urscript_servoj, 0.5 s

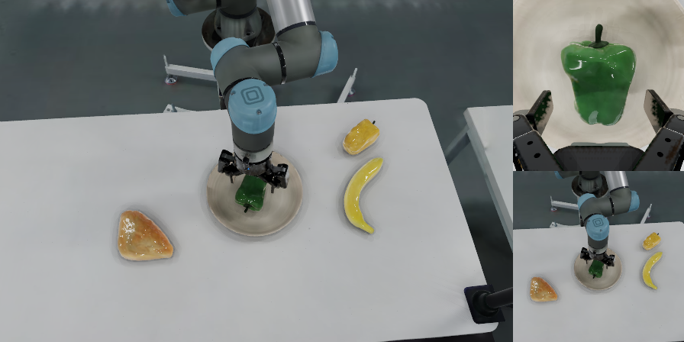R joints 122 -111 -98 -60 90 33, 576 208 61, 0 0 -100, -1 -100 0, 88. Camera 943 306 865, -44 -11 -89, -26 97 1
servoj([2.1368, -1.9339, -1.7169, -1.0439, 1.5752, 0.5684])
rq_move(0)

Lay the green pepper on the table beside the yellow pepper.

servoj([2.1359, -1.9767, -1.7411, -0.9819, 1.5705, 0.5674])
rq_move(118)
